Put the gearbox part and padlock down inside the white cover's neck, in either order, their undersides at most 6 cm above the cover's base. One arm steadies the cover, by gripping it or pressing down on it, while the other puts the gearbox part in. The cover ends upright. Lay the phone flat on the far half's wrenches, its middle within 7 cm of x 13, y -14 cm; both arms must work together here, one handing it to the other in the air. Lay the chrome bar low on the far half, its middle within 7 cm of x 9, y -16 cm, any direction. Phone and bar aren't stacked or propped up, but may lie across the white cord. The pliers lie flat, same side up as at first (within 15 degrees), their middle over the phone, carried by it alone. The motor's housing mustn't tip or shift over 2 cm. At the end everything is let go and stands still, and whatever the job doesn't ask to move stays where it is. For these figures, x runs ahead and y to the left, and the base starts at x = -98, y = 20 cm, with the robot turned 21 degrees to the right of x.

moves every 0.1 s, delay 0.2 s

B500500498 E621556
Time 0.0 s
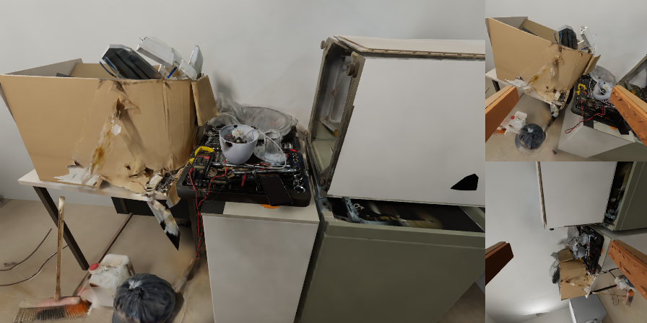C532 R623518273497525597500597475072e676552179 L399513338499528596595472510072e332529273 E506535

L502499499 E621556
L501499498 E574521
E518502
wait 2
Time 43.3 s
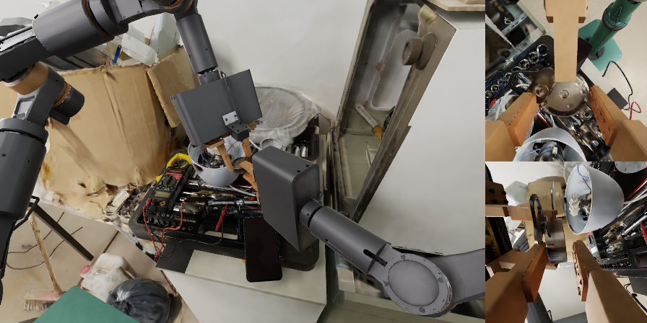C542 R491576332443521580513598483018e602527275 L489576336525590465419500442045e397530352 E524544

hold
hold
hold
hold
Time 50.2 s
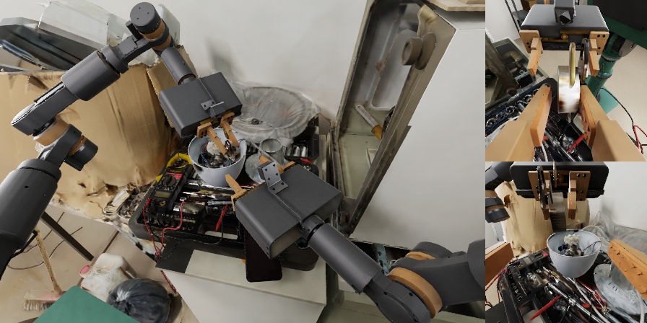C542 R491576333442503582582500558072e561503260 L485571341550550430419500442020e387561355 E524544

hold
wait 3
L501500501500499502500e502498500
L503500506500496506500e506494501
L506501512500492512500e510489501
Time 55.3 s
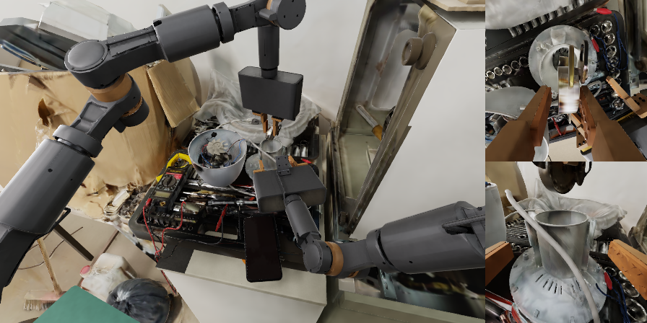C542 R510607368489517598599500511072e566535277 L507589380503600503583500444020e438532344 E524543

hold
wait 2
R499502505
R497503510
R497502510
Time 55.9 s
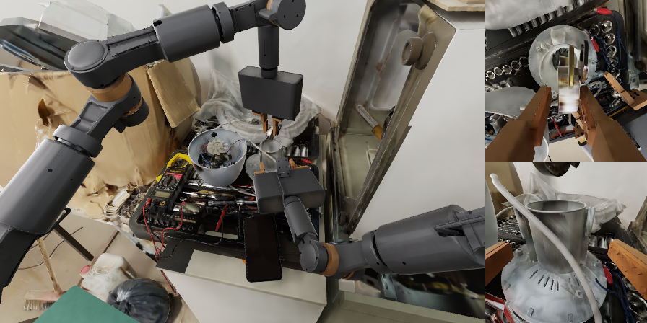C542 R510606370489517598599500511072e565537278 L507589380503600503583500444020e438532344 E524543

R498502509
R499502509
R499502509
R499501506
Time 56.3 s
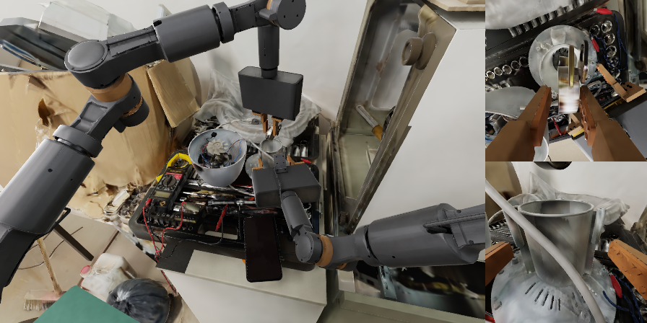C542 R509607374489517598599500511072e565540278 L507589379503600503583500444020e438532344 E524543

R499501505
R499501506
R500501506
R500501505
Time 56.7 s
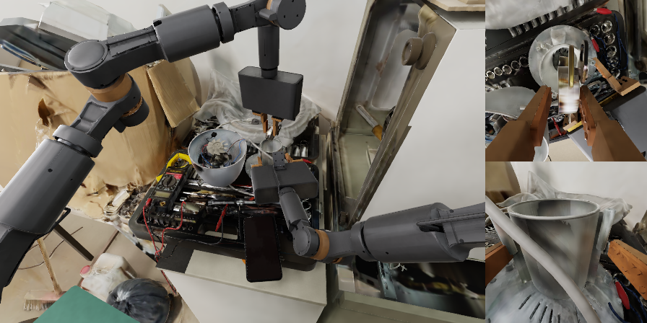C542 R509608377489517598599500511072e564541278 L507589379503600503583500444020e438532344 E524543

R499501504
R499501504
R500501504
R500501503
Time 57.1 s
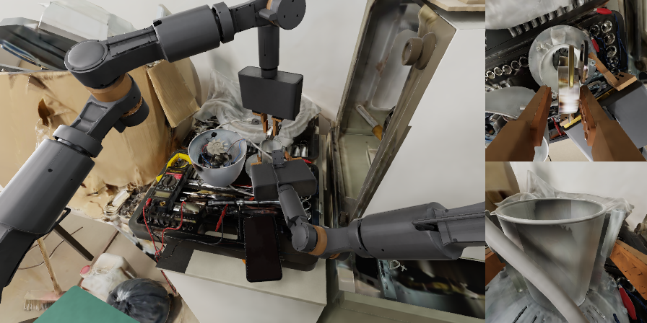C542 R508608379490517598599500511072e564543279 L507589379503600503583500444020e438532344 E524543

R499500503
R499500503
R500501503
R500501503
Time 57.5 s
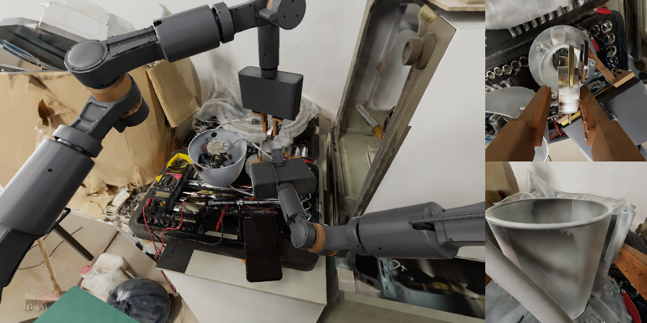C542 R508608380489517598599500511072e564544279 L507589380503600503583500444020e438532344 E524543

R500501502
R500500501
R500500502
R499500503
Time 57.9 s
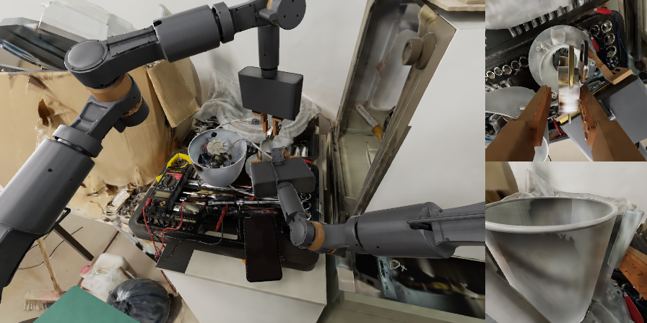C542 R508609381490517598599500511072e564544279 L507589380503600503583500444020e438532344 E524543

R499501502
R500501501
R500500502
R500500503
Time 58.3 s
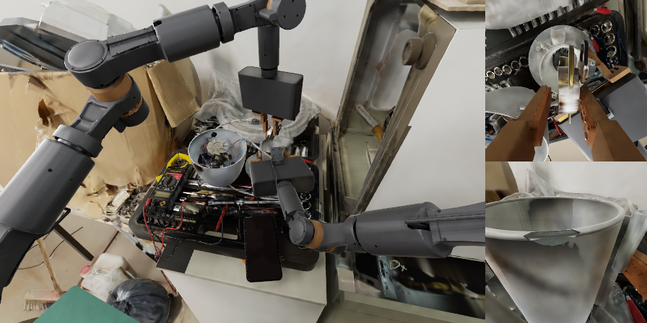C542 R508609382489517598599500511072e564545279 L507589380503600503583500444020e438532344 E524543

R500501502
R500500501
hold
hold
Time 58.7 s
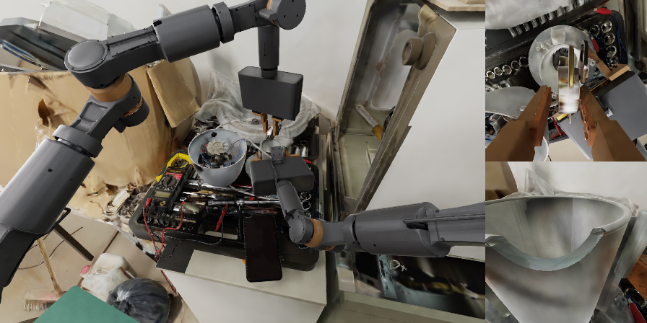C542 R508609383490517598599500511072e563545279 L507589380503600503583500444020e438532344 E524543

R500500501500500500495
R500500501500500500495
R500500500500500500495
R500501500500500500495
R500500500500500500495
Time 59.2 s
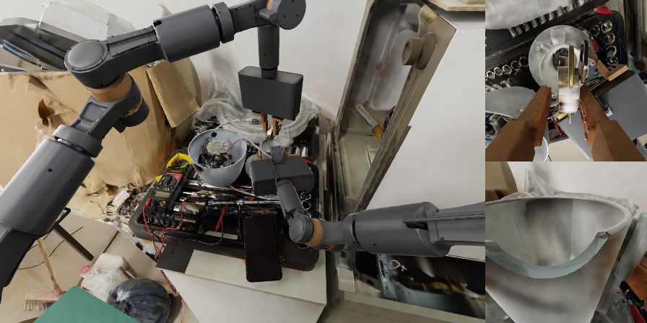C542 R508609383490517598599500511066e563545279 L507589380503600503583500444020e438532344 E524543

R500500500500500500495
R500500500500500500495
R500501500500500500495
R500500500500500500495
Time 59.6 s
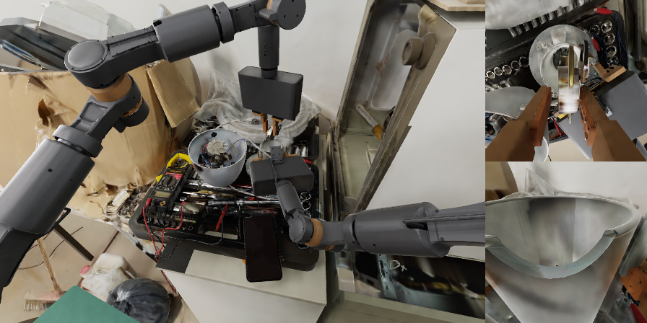C542 R508609383489517598599500511063e563546279 L507589380503600503583500444020e438532344 E524543

R500500500500500500507
hold
hold
hold
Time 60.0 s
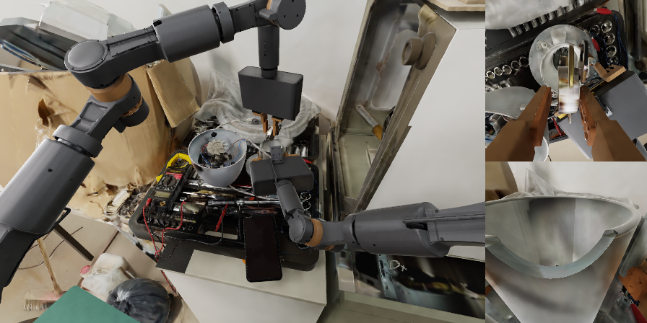C542 R508609383489517598599500511063e563546279 L507589380503600503583500444020e438533344 E524543

L501506502
L501511503
L501510502
L501510501
L500513501
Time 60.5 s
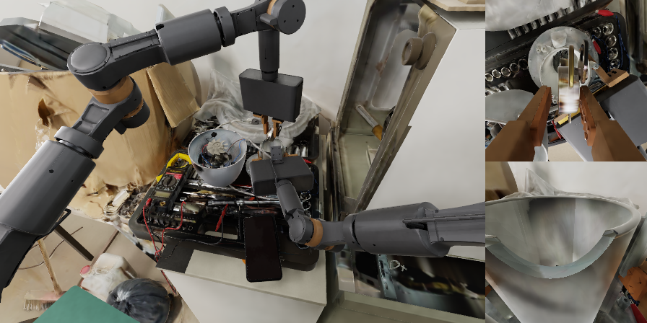C542 R508609383489517598599500511063e563546279 L508592381503600504583500445020e438534345 E524543

L500514501
L500508500
L500508500
L500512500
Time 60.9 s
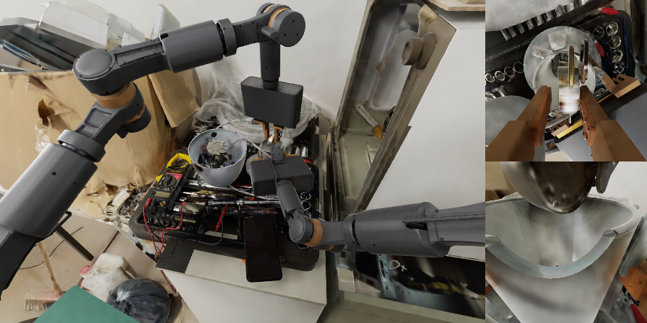C542 R508609383489517598599500511063e563546279 L508597381503600504583499445020e438536345 E524543

L500515500
L500509501
L500508500
L501512500
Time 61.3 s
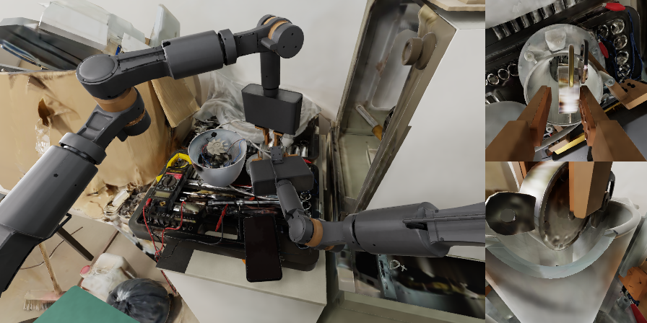C542 R508609383489517598599500511063e563546279 L508602381503600503583500445020e437539346 E524543

L500514501
L499509500
L500508500
L501512501
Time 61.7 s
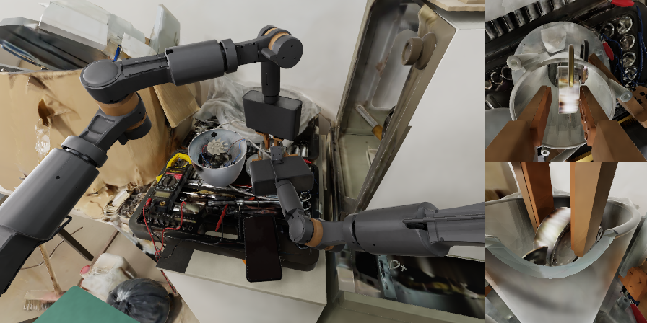C542 R508609383489517598599500511063e563546279 L508606381503600504583500445020e437541347 E524543

L500514500
L500509500
L500503500
hold
